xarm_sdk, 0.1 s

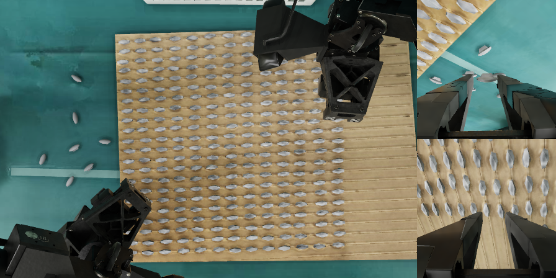R 109 -145 59, -18 -1 -98, 98 -9 -18, 15. L -75 192 54, 29 27 -92, -69 72 0, 17. Camera -5 10 686, 5 3 -100, 1 -100 -3
right.set_servo_cartesian([109.5, -145.4, 59.1, -169.6, 1.3, 85.1])
right.set_gripper_position(227)
left.set_servo_cartesian([-74.8, 191.8, 53.6, 180.0, 23.4, -136.3])
left.set_gripper_position(259)

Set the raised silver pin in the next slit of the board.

right.set_servo_cartesian([93.3, -116.9, 71.8, -163.8, 0.2, 81.7])
right.set_gripper_position(243)
left.set_servo_cartesian([-67.4, 164.4, 56.4, 180.2, 25.1, -147.2])
left.set_gripper_position(200)
